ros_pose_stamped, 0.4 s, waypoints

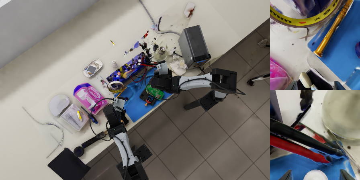R 329 -127 49, 71 -22 -67, -30 -95 0, 42. L 315 202 72, 55 -33 -76, -70 -68 -21, 32. Camera 141 195 1373, 13 -10 -99, -61 -79 0
right_pose: {position: {x: 0.3295, y: -0.1270, z: 0.0486}, orientation: {x: 0.902, y: -0.136, z: 0.404, w: 0.063}}
right_gripper: {position: 0.0423}
left_pose: {position: {x: 0.3151, y: 0.2024, z: 0.0719}, orientation: {x: 0.850, y: -0.400, z: 0.342, w: 0.036}}
left_gripper: {position: 0.0322}

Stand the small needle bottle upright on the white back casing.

right_pose: {position: {x: 0.3295, y: -0.1257, z: 0.0448}, orientation: {x: 0.905, y: -0.131, z: 0.398, w: 0.066}}
right_gripper: {position: 0.0429}
left_pose: {position: {x: 0.3230, y: 0.1841, z: 0.0505}, orientation: {x: 0.828, y: -0.437, z: 0.347, w: 0.056}}
left_gripper: {position: 0.0316}
